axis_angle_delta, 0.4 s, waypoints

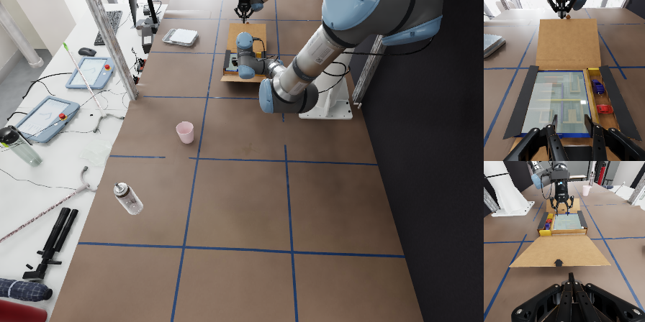R 421 -593 90, 2 66 -75, 100 -3 0, 0. L 402 -221 41, -1 -54 -84, -100 2 0, 60. Camera 372 1111 1020, 2 -57 -82, -100 -3 -1

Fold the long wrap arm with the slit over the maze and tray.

right position: 0.0 2.7 0.8; rotation: -0.35 0.19 0.92 0.3
left position: -0.4 0.1 -0.4; rotation: 0.67 0.52 -0.53 0.9; gripper: 5.9
